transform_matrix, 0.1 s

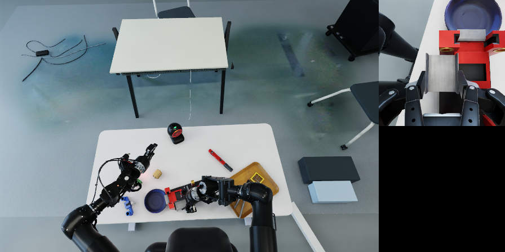R 275 47 84, -15 49 -86, 96 29 0, 52. L 533 195 241, 80 -32 -51, 40 -37 84, 63. Camera 79 -10 1292, 49 1 -87, -1 -100 -2
right matrix: -0.248 0.958 -0.147 0.275 0.824 0.288 0.487 0.047 0.509 0.000 -0.861 0.084; gripper: 0.052
left matrix: 0.458 0.396 0.795 0.533 0.873 -0.368 -0.320 0.195 0.166 0.841 -0.515 0.241; gripper: 0.063

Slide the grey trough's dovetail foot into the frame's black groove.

right matrix: -0.256 0.956 -0.140 0.281 0.825 0.292 0.484 0.051 0.504 0.008 -0.864 0.085; gripper: 0.047
left matrix: 0.459 0.396 0.795 0.533 0.873 -0.368 -0.320 0.195 0.166 0.841 -0.515 0.241
